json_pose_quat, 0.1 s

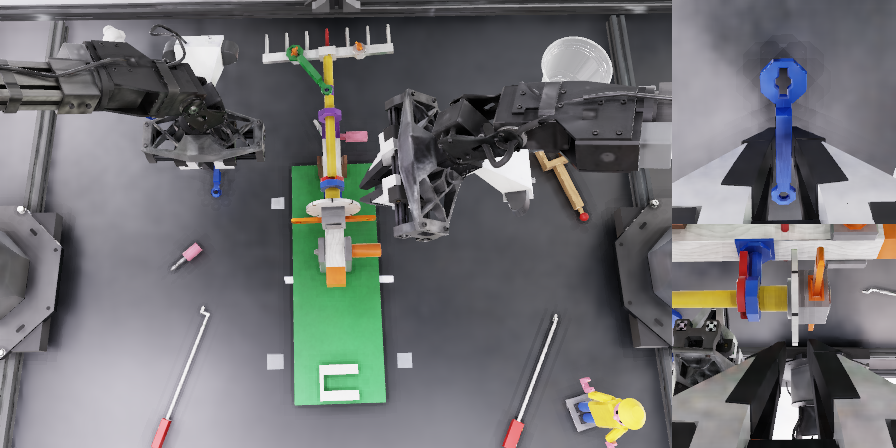R 71 -36 171, -1 58 -82, -100 -3 -1, 12. L 156 166 30, -2 2 -100, 1 -100 -2, 8. Camera -156 -7 800, 29 1 -96, -1 -100 -1
{"right": {"position": [0.071, -0.036, 0.171], "rotation": [0.215, -0.684, 0.663, 0.214], "gripper": 0.012}, "left": {"position": [0.156, 0.166, 0.030], "rotation": [0.011, -1.000, -0.005, 0.010], "gripper": 0.008}}

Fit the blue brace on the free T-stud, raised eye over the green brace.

{"right": {"gripper": 0.013}, "left": {"position": [0.159, 0.162, 0.056], "rotation": [0.002, -1.000, -0.004, 0.005], "gripper": 0.000}}
